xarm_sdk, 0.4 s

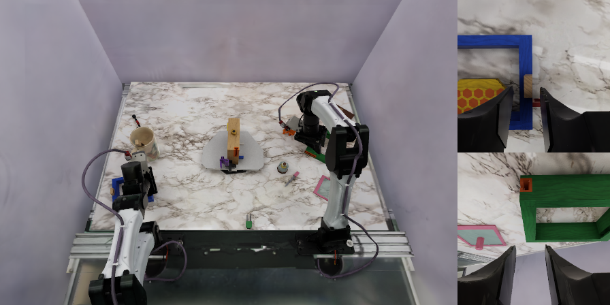R 363 -328 72, -14 -23 -96, 84 -54 0, 35. L 209 347 54, 69 17 -71, 24 -97 0, 32. Camera -162 46 951, 50 -1 -87, -1 -100 1
right.set_servo_cartesian([363.4, -328.5, 71.6, 180.0, 15.6, 57.5])
right.set_gripper_position(366)
left.set_servo_cartesian([208.6, 346.5, 54.5, 179.7, -44.9, 14.1])
left.set_gripper_position(327)

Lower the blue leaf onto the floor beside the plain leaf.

right.set_servo_cartesian([363.7, -328.5, 73.7, 179.6, 15.4, 57.5])
right.set_gripper_position(370)
left.set_servo_cartesian([220.8, 350.5, 45.4, 180.7, -46.3, 13.9])
left.set_gripper_position(332)
